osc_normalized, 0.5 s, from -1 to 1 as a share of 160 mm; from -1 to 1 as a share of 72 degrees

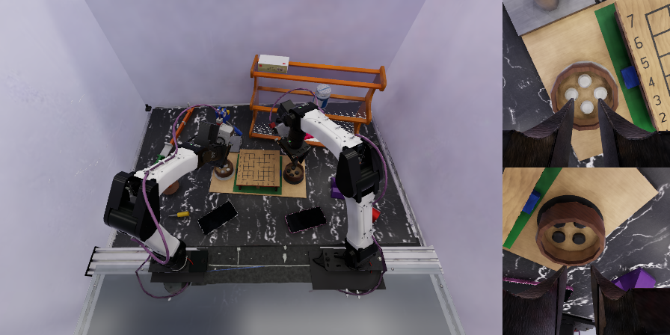R 350 -135 90, 5 3 -100, 55 -83 0, 23. L 370 159 84, 55 -27 -79, -44 -90 -1, 22. Camera -117 18 845, 51 3 -86, 0 -100 -4

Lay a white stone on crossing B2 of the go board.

[-0.006, -0.011, 0.000, 0.000, 0.001, -0.004, 0.50, 0.004, -0.001, -0.002, -0.001, 0.000, 0.002, 0.52]
